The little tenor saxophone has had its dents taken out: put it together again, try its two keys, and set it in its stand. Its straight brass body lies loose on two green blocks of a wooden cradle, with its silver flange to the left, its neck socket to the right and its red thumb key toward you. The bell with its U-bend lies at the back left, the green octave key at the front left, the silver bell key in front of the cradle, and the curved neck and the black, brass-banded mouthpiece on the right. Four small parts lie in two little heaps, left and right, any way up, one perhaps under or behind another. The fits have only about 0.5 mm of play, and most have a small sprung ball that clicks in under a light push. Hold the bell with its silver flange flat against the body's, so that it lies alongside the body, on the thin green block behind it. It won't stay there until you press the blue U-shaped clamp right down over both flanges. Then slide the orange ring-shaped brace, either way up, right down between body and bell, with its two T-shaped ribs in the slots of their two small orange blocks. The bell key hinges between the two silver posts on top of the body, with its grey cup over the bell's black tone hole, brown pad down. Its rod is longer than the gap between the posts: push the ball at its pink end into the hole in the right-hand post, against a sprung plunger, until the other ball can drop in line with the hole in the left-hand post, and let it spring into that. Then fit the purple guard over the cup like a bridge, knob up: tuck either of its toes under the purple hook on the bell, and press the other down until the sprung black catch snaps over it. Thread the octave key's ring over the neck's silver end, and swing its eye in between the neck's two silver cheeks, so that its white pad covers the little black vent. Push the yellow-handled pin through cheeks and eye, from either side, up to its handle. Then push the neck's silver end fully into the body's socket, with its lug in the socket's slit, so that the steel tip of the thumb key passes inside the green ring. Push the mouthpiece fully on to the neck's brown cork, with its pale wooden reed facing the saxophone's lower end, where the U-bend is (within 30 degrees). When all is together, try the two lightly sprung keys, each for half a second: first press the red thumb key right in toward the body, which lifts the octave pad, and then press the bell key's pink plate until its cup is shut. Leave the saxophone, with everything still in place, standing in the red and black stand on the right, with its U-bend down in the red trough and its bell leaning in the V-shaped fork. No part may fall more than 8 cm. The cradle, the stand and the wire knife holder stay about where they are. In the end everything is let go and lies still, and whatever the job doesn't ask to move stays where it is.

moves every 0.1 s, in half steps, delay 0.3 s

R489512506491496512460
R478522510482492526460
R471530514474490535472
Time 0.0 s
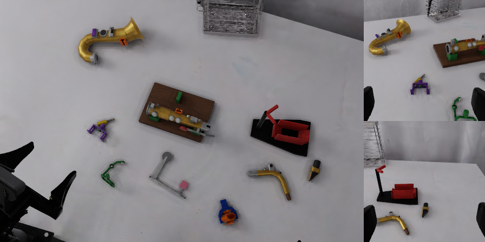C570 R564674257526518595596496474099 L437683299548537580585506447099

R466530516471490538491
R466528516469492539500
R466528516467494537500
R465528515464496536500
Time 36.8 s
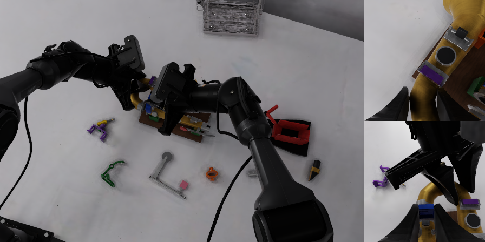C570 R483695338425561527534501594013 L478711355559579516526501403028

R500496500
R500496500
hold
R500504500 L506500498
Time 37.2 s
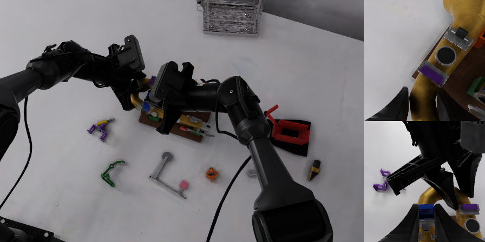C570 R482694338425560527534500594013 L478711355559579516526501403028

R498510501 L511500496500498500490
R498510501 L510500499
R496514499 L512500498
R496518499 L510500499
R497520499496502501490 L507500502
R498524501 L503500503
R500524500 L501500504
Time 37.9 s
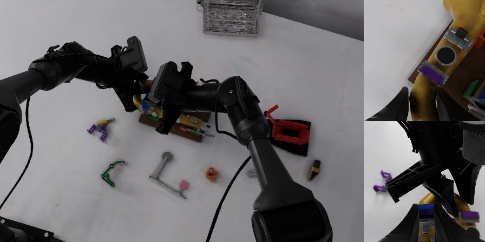C570 R481694338424559527533499594013 L479711354559579516526500403028

R501524497
R501522497 L505500502
R501520497 L507500502
R501520496 L507500502
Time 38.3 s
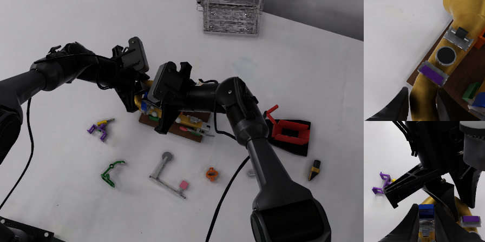C570 R481694339424558528534499594013 L480711353559579516526500403028

R501520496 L506500500
R501516496 L506500500
R501512497 L506500500
R502506499 L506500500
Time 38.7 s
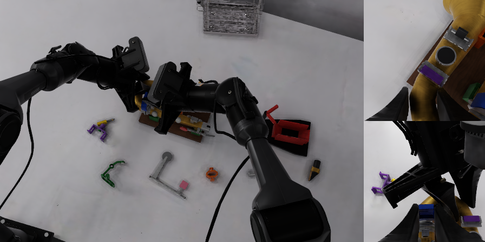C570 R481695339424558528534499594013 L480711353559579516526500403028

L506500500
L506500500
L506500498
L500500500
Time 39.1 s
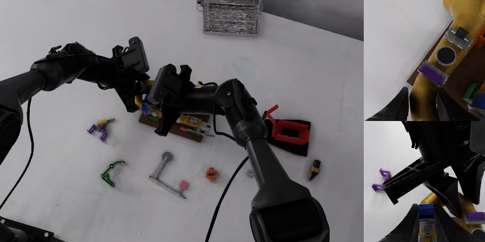C570 R481697338424559527534501594013 L480711353559579516526500403028

L496500501500500500490
L492500503
L487500505
L487500507
L489500506
L491500503
L491500503
L491500505
L491500505
L492500503
L494500502
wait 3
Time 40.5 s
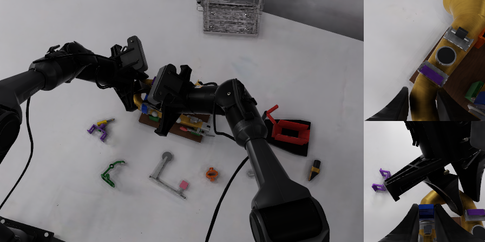C570 R481697338424559527534501594013 L479711354558579517527501404028

L502500499
R503502501 L506498498503498501490
L509498497
L512500498
L510500499
L509500497
L508500497
L508500497
L509500497
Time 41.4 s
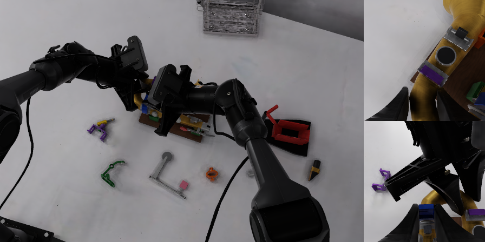C570 R481697338424559527534500594013 L479711354558579517527502404028

L513500495
L511500494
L507500495
L505500496
L505500496
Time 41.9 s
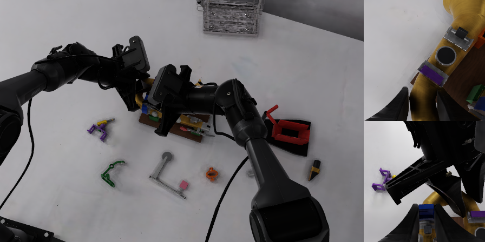C570 R481697338424559527534500594013 L480711354558580519527503404028

L505502496
L505500496
L505500496
L505500496
L505502496
L505502496
L498502501
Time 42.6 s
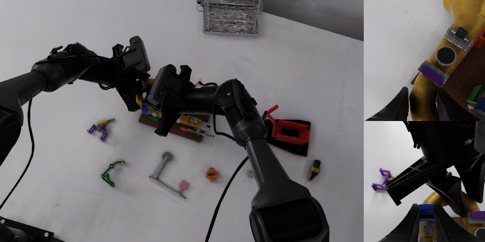C570 R481697338424559527534500594013 L480711354558580519527503404028

L493500505500500500490
L493500505
L489500506503500501490
L486500509
L486500509
L486500509
L488500508
L487500507
L491500505
L491500505
L491500505
L493500505
L496500501
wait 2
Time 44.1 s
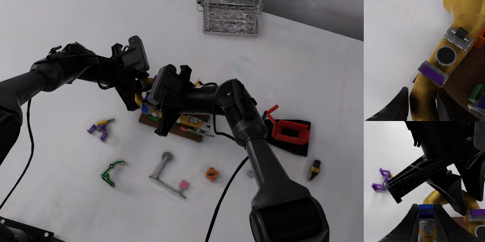C570 R481697338424559527534500594013 L480710355557580520527504404028

hold
R503500501 L502500495
L505500490
L509500488
R503500503 L513500489
R503500503 L512500492
R503498503 L510502492
R503498503 L510502492
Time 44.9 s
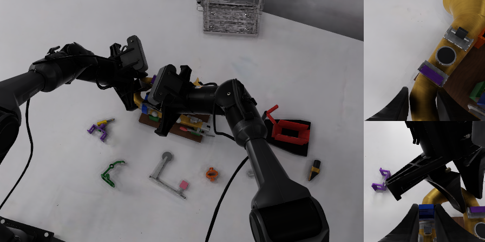C570 R481697338424559527534501594013 L479710355557580520528504404028

R503496503 L510502492
R501496502 L512502492
L516502490
L514500491
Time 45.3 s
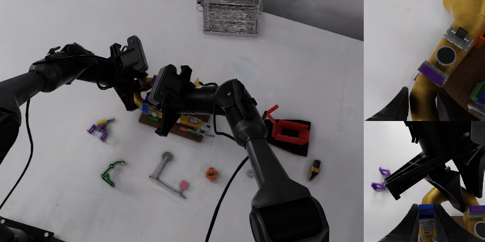C570 R481698339424559527534501594013 L479710355557580520528505404028

L508500493
L505502496
L505500496
L505500496
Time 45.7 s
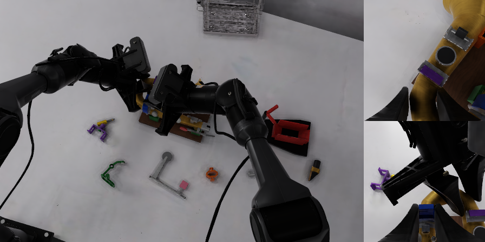C570 R481697339424559527534500594013 L480710354557580521527506404028

L505500496
L505500496
L505500496
L505502496
L505500496
L503500497
L505500496
L503500497
L498500501
L492500503500500500490
L489500506
L486500507503500501490
L487500507
L487500507
L487500507
L487500507
L487500507
L489500506
L491500505
L493500505
L492500503
L492500503
L495500504
L497500503
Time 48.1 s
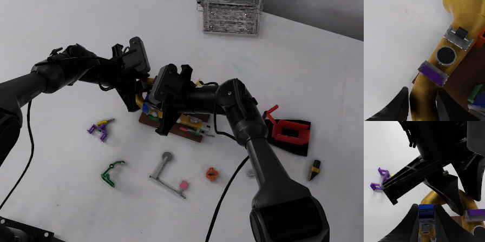C570 R481697339424559527534500594013 L480710355557580521527506404028

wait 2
R499500498501500497490 L498500501
R497500499 L499498498
R497500499 L505500496
L511500494
L511500494
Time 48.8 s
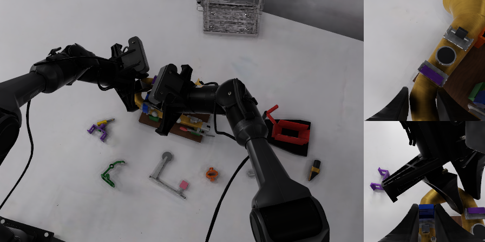C570 R481697339424559527534500594013 L479710355557580521527506404028

L511500494
R500498500 L509500495
L509500495
L509500495
L511500494
L513500493
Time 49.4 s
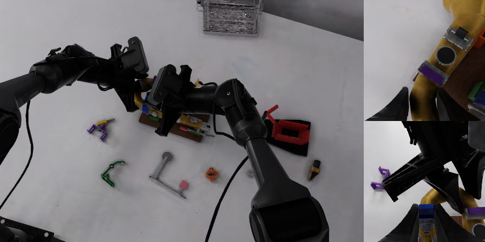C570 R481697339424560527533500594013 L479710355557580521527506404028

L511500494
L506502498
L506502498
L505500496
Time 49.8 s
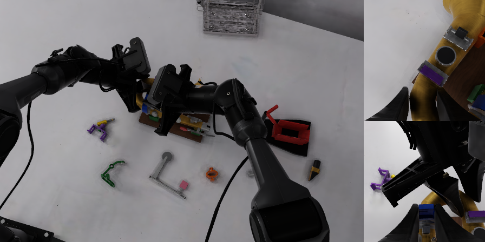C570 R481697339424560527534499594013 L480710354556580522527507404028

L505500496
L505502496
L506500498
L506500498
L506500498
L504500499
L498500501
L493500505501500502490
L493500505
L490500508
L484500510503500501490
L486500509
L486500509
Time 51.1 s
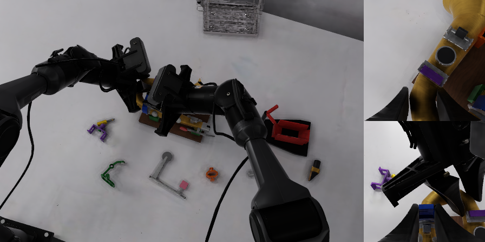C570 R481697338425560527534500594013 L480710354556580522528507404028

L486500509
L486500509
L486500509
L489500506
L489500506
L491500505
L493500505
L495500504
hold
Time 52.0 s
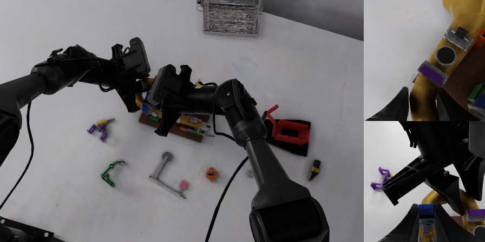C570 R481697338425560527534500594013 L480710355556580522527507404028

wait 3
L501500497498500501490
R503498501 L502502493496500499490
L508502493
L514500491
L514500493
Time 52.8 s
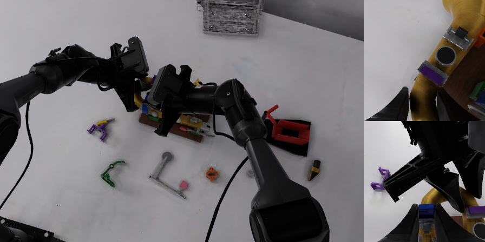C570 R481697338425560527534500594013 L479710355556580522527507404028

L514500493
L513500493
L511500494
L511500494
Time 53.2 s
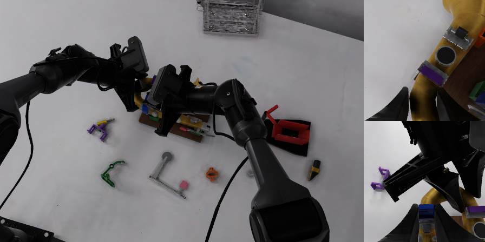C570 R481697338425560527534500594013 L479710355556580522528506404028

L513500493
L514500493
L513500493
L509500497
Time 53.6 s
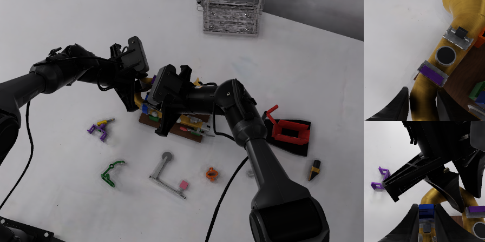C570 R481697338425560527534500594013 L479710355556580521528506404028

L508500497
L508500497
L508500497
L508500497
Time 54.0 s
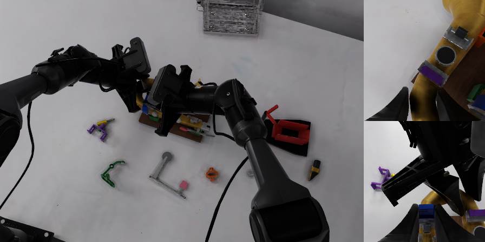C570 R481697338425560527534500594013 L480710354556580521528506404028

L506500498
L506500498
L506500498
L506500498
L506500498
L502500499
L500500500500500500490
L498500501501498502490
L494500502
L496500501
L499500496500500500490
L500500494
L502500493
L502500493
L504502494
L504502494
L502502495
L502502495
L502502495
L502502495
L504502494
L504502494
L502502495
L497502497
L491502499
L493502498
L488502502496500501490
L483500506
L489500504
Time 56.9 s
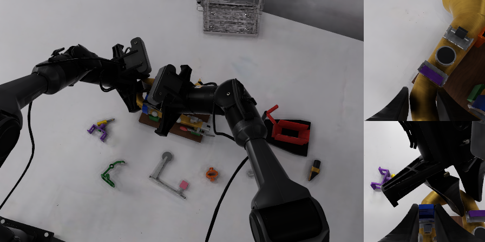C570 R481697339425560527534500594013 L480710354555580521527507404028

L496502501
hold
L494502502
L494500502
L494500502
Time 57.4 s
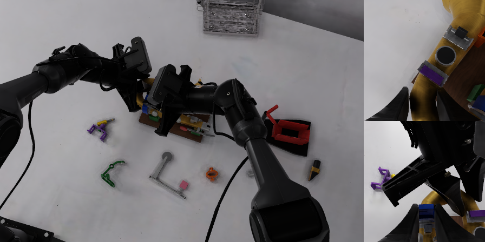C570 R481697339425560527534500594013 L480710354555581521527506404028

L494500502
L494500502
L494500502
L494500502
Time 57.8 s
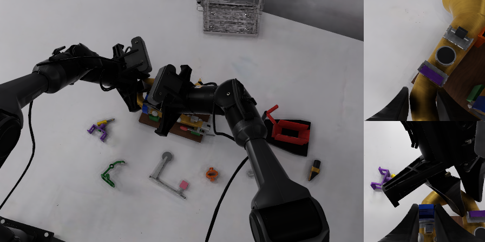C570 R481697339425560527534500594013 L480710354555581521527506404028

hold
hold
L497500499
L497500497
L497500497
L496502495
L496502495
L498502494
L497502497
L497502497
L496502495
L496500495
L499502496
L499500496
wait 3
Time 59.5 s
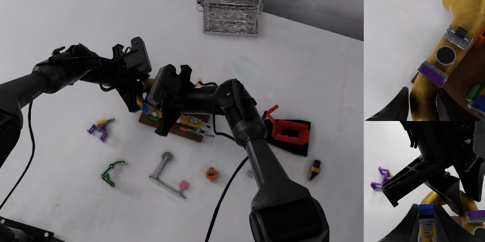C570 R481697339425560527534500594013 L480710354555581520528505404028

hold
hold
hold
L504500499
L504500499
L506500498
L504500499
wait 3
L504500501
L506500500
L508500497
L509500497
L509500497
L508500497
L506500498
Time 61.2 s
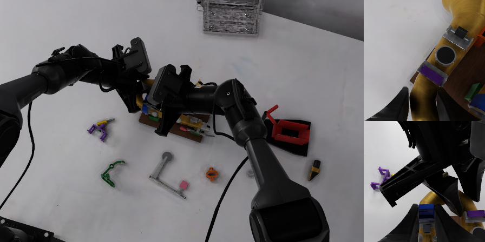C570 R481697339425560527534500594013 L480710354555581520528506404028

L506500498
L506500498
L506500498
L506500498
L504500499
R500506500 L504500499
R498512501 L504500499
R498514501 L504500499
R498518501 L504500499
R498516501 L504500499
R497516499 L504500499
R499516498 L504500499
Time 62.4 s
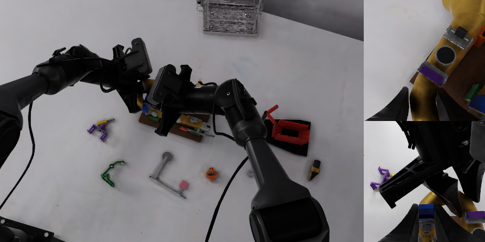C570 R481697339425560528534499594013 L480710354555581521527506404028

R499516498 L504500499
R499522498 L504500499
R499528496 L504500499
R501530496 L504500499
R502532495
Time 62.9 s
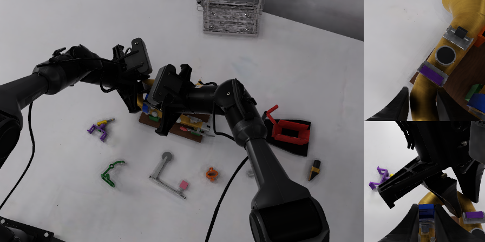C570 R481697339425560528534498594013 L480710354555581521527506404028

R502534493495500498490 L504500499
R502532493495500498490
R502532493493500498490
R502536495493500498490
